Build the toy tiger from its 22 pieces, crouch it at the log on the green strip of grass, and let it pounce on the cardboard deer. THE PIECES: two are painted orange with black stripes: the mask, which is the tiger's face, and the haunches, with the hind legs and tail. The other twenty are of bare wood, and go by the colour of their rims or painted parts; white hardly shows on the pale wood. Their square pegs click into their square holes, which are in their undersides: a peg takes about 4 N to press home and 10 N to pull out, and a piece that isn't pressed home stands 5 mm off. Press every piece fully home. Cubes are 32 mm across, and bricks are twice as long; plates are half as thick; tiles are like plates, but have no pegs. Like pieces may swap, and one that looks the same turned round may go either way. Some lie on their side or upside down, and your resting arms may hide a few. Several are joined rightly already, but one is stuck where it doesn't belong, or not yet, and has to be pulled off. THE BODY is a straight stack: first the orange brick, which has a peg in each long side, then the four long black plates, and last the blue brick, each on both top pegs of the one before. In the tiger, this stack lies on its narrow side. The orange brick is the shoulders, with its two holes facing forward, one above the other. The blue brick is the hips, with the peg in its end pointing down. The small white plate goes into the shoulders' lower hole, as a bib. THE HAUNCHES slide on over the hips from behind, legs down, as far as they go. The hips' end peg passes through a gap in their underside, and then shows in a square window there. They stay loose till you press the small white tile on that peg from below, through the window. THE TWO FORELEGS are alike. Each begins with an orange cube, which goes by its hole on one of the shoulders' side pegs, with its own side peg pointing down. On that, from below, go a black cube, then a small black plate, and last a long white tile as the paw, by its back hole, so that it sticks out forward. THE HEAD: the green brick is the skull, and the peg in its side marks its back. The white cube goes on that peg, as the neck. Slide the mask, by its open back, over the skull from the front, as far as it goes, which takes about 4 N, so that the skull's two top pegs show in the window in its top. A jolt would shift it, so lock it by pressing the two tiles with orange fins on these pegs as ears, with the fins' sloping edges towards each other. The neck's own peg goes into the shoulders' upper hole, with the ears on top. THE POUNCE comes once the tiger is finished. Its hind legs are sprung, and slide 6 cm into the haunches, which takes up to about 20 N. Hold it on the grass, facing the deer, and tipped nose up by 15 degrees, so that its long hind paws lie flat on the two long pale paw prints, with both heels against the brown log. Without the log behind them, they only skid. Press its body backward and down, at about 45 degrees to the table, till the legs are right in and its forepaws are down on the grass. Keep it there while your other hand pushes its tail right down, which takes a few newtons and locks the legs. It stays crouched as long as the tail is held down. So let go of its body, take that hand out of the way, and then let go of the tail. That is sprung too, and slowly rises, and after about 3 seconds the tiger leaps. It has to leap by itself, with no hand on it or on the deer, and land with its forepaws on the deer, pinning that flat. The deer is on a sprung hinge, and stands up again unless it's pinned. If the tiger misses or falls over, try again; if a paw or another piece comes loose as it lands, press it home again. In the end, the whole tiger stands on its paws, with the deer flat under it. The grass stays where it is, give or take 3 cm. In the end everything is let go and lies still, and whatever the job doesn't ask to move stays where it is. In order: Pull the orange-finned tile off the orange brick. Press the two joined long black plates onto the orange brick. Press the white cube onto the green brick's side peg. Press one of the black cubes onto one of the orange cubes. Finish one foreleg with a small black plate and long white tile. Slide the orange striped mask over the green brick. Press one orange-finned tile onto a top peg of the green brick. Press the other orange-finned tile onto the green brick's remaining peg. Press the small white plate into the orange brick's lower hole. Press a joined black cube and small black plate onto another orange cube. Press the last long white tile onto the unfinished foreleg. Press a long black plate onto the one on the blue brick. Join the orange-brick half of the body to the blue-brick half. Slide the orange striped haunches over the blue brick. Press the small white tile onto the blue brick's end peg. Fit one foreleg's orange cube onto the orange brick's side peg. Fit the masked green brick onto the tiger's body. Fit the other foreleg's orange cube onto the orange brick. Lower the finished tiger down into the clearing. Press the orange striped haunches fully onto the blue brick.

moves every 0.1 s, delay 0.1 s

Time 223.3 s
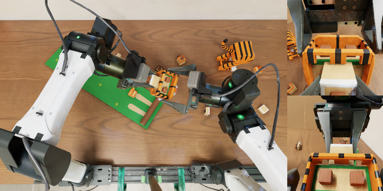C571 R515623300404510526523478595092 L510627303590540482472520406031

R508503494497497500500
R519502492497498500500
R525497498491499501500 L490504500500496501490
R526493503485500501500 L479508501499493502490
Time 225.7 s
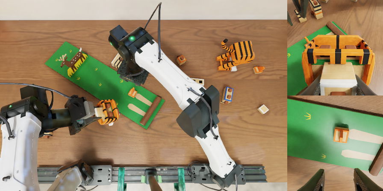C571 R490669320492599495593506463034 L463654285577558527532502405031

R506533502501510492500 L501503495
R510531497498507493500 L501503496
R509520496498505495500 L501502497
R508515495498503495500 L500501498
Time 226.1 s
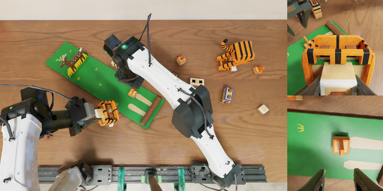C571 R489677320497600498590501456034 L463655284577558527532502405031

R507510496498503496500
R506508496498503497500
R506508496498503497500
R505508496498502497500
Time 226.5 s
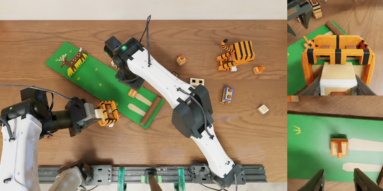C571 R490678320498600498589500455034 L463655284577558527532502405031

R505508496498502497500
R505508496498502497500
R505508496498502497500
R505508496498502497500
R505508496498502497500
R505507496498502497500
R503505497
R503505498
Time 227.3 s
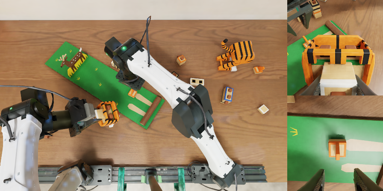C571 R491678320500600498588499453034 L463655284577558527532502405031

R502505498
R502505498
R502505498
R502505498
R502505498
R502505498
R502505498
R502505498
R502505498
R502505498
R502505498
R500513498500500499500
R499522499500499500500
R500528498
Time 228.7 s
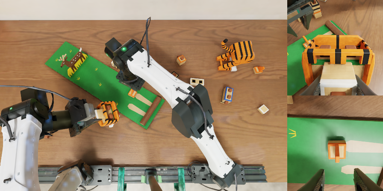C571 R491681320500600498588499453034 L463655284577558527532502405031

R500527498
R500522498
R500517498
R500512497
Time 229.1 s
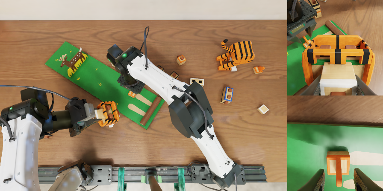C571 R491689321500600498588499453034 L463655284577558527532502405031

R500508497
R500505497
R500505498
R500505498
R500505497
R500505497
R500504498
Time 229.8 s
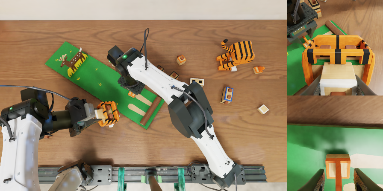C571 R491691320500600498588499453034 L463655284577558527532502405031

R499503498
R499503498
R499503498
R499503498
R499503498
R499503498
R499503498
R499503498
R499503498
R500503498
R500503499
R500503499
R500502500
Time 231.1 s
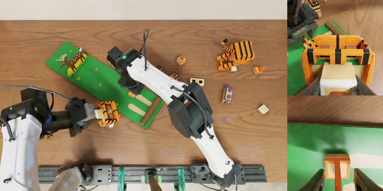C571 R491691320500600498588499453034 L463655284577558527532502405031

R500502500
R500502500
hold
R500502500
R500502500500500500466
R500502500500500500466
R500502499500500500489
R501502499500500499495
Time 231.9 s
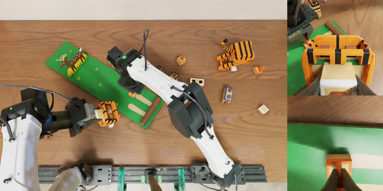C571 R491691320500600498588499453006 L463655284577558527532502405031

R501502499500500499495
R501501499500500499495
hold
R501501499
R501490499
R501479499
R506462498497491505495 L504503497497504506490
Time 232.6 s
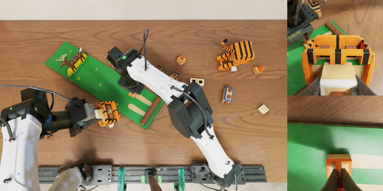C571 R491691319501600497588498453005 L463655284577558527532502405031

R508448500496481512495 L508506495495507512490
R516442494493469521495 L512507493494509524490
R521432495494461531495 L512505495495510533490
R525431489497456537495 L510498504502504539490
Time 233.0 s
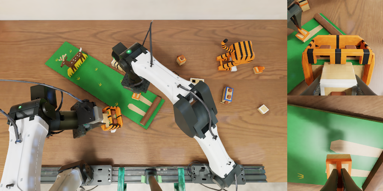C571 R496683316497599487595499470005 L468658280571569515521500402031

R523437480498453539495 L507493512509497541490
R519443474503452542495 L509493520518488535490
R516445472508453545495 L510493527525481529490
R515443472514456547495 L515497527528475517490
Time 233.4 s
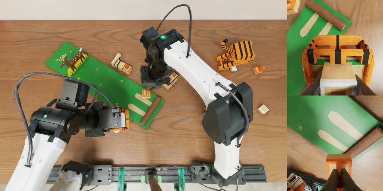C571 R506668312471592475594532509005 L476656282544587522508521403031

R514439473519459549495 L516506521528473508490
R511441474524463548495 L515507515525472499490
R509444476527468547495 L514502512523474493490
R506450478528473542495 L510495509520476489490
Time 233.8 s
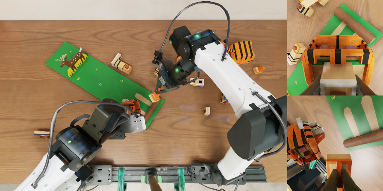C571 R513655305445578471564562545005 L486658286535577553519549415031

R503455481528478539495 L508492506517479487490
R493469485522485530495 L504491505514482488490
R485481490516490522495 L503491504511485489490
R482488493508495514495 L499492505508488493490
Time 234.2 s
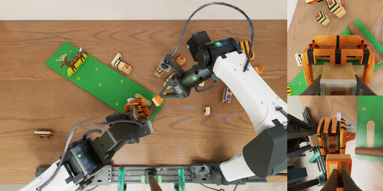C571 R514647300428565474532564570005 L492657285536563568537558427031

R484490492503497510495 L497492505505491495490
R489488493502499508495 L497492506504493497490
R493486494501500506495 L499492505504495498490
R496484495500500506495 L499493504504496498490
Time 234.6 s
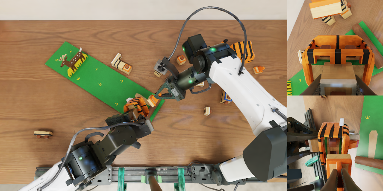C571 R510648299426562474527562574005 L491657286534560572543558431031

R496483495501500506495 L500493504504496498490
R497483495501500506495 L500493504503497498490
R497484495501500506495 L500493503503497498490
R497484495501500506495 L501493503503497498490
R497484495501500506495 L501493503503497498490
R497484495501500506495 L501493503503497498490
R497484495501500505495 L501493503503497498490
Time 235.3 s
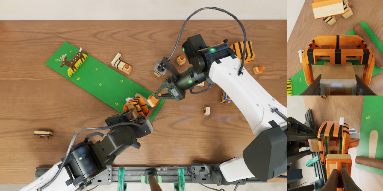C571 R510648299425561474526563574005 L491657286534560572543558431031

R498486496501500505495 L501493503503497499490
R498491498500500503495 L500494503503497499490
R499494498 L501494503503498499490
R499495499 L501494503503498499490
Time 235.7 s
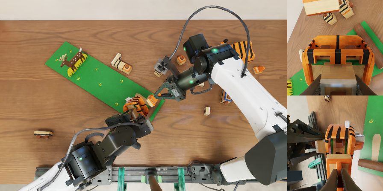C571 R509645298424559475524563574005 L491657286533560573544559432031

R499495499 L501494503503498499490
R499496499 L501494503503498499490
R499496499 L501494503503498499490
R499496499 L501495503502498499490
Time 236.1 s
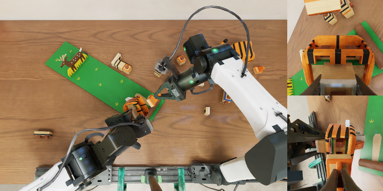C571 R509645298424559475524563574005 L491657286533559573544559432031

R499496499 L501495503502498499490
R499496499 L501494503502499499490
R499496499 L501495502502499499490
R500496499 L501495503502498499490
R500497500 L501495503502498499490
R500498500 L501495503502498499490
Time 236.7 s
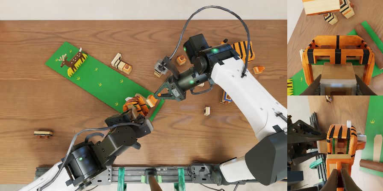C571 R509645298423558474523563574005 L491657286533559573544559432031

L501495503502499499490
L501495503502498499490
L501495502
L501495502
L501495502
L501495502
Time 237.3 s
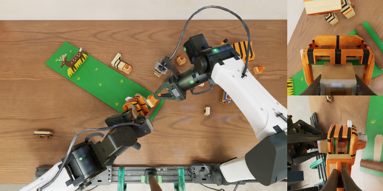C571 R509645298423558474523563574005 L491657286533559574545559433031

R497501500500501501495 L501496502
R494504500499502502495 L502496502
R492506499498501502495 L501495502
R492508497496501501495 L501496502
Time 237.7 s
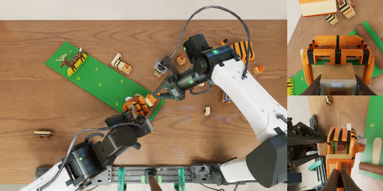C571 R508644299422557476523562575005 L491657286533559574545559433031

R495507498497501501495 L502495502
R498506498497501500495 L501495502
R500504498 L501495502
R500503499 L502495502
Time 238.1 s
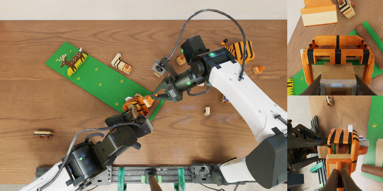C571 R506646298421556476523564573005 L491657286533559574545559433031

R500503499 L502495502
R500503499 L501495502
R500504499 L501495502
R500504499 L502495502
R499503499 L502495502
R499502500 L501495502
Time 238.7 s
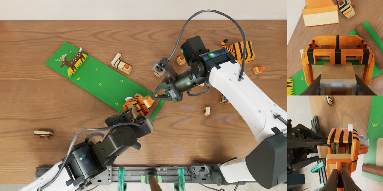C571 R506646298421556475523565573005 L491657286532559574545559433031

R500502499 L501495502
R500502499 L501495502
R500502500 L502495502
R500502500 L502495502
R500502500 L502495502
R500502499 L502495502
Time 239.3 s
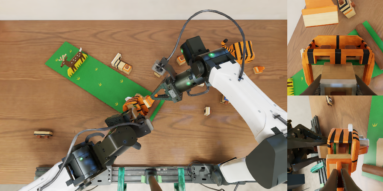C571 R506646298421556475523565573005 L491657286532559574545559433031

R500502500 L502495502
R500502500 L502495501
R500502500 L502495501
R500502500 L502495502
R500502500 L501495502
R500502500 L501495502
